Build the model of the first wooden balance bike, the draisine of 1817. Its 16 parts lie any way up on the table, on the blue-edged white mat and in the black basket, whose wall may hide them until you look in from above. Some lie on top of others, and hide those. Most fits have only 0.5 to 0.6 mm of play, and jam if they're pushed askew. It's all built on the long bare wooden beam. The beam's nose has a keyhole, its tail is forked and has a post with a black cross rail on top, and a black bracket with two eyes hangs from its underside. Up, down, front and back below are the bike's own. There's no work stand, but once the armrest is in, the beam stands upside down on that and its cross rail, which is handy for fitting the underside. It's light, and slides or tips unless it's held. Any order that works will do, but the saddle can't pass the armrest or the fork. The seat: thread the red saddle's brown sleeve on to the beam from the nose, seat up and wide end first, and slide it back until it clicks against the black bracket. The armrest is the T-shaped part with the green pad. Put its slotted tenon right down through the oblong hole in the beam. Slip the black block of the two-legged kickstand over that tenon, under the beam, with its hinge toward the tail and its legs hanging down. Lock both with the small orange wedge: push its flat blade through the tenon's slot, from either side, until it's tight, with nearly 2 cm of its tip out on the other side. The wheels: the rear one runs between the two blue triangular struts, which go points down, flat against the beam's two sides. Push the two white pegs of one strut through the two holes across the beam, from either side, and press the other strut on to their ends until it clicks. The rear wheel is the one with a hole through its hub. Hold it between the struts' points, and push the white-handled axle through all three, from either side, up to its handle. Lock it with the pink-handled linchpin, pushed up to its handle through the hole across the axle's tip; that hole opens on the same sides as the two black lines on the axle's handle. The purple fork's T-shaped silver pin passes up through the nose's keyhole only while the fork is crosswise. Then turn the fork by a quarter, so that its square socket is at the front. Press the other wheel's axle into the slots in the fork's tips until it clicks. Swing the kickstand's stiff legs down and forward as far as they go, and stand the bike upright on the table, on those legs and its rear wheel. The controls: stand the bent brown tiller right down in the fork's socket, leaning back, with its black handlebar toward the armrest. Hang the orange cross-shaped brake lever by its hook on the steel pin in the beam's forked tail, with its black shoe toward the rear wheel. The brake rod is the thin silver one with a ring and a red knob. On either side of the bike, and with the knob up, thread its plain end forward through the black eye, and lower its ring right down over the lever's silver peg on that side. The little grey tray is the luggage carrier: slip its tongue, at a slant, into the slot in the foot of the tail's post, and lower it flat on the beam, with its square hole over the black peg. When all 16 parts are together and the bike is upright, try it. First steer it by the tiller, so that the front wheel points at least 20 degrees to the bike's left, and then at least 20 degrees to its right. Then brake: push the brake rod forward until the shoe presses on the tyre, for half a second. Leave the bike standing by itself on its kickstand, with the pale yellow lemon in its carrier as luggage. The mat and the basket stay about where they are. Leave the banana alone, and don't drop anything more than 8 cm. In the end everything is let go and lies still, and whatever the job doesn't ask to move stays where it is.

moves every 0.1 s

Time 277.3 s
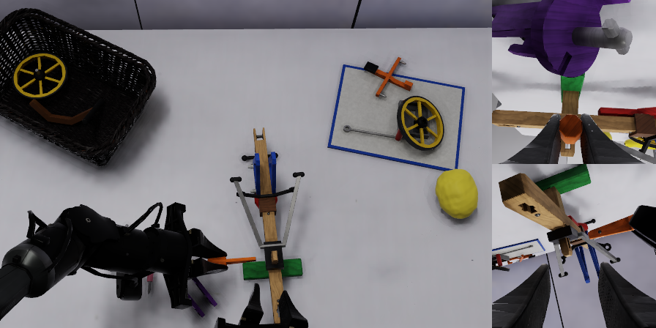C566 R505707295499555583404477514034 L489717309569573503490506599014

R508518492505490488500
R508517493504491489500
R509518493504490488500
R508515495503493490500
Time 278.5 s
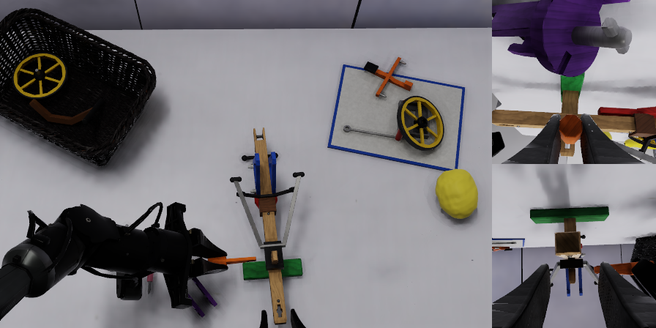C566 R509715290492551586400496493034 L489717309569573503490506599014

R505505501501499496500
R505504501501499496500
R505504501502499497500
R505504501502499497500
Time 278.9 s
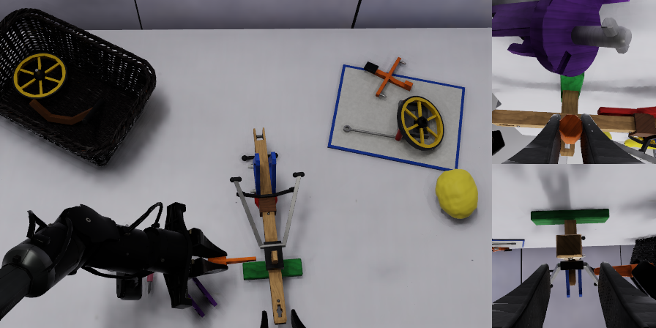C566 R509716290492551586400497492034 L489717309569573503490506599014

R504503501501500497500
R503501501
R502500501
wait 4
R500503509
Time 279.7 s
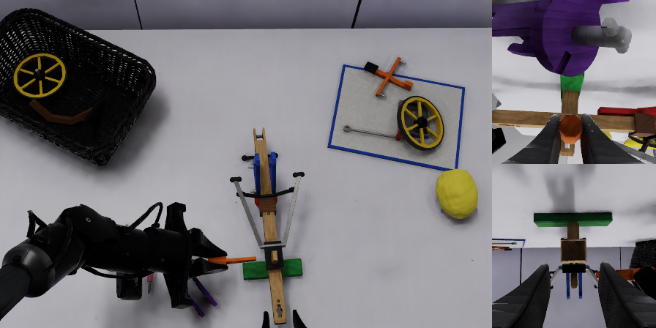C566 R510717290492551586400499492034 L489717309569573503490506599014

R499506515
R498507518
R496508517
R495508513
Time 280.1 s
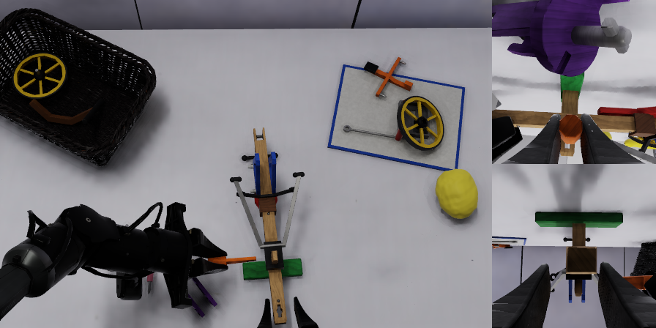C566 R510718295494550587400501492034 L489717309569573503490506599014

R495508510
R495507509
R495506507
R495506507
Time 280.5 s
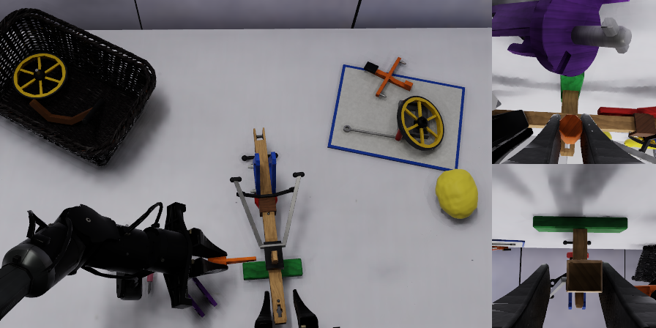C566 R510721298494550587400502492034 L489717309569573503490506599014

R495506507
R495505507
R495503504499500503466
R495502502499500503466
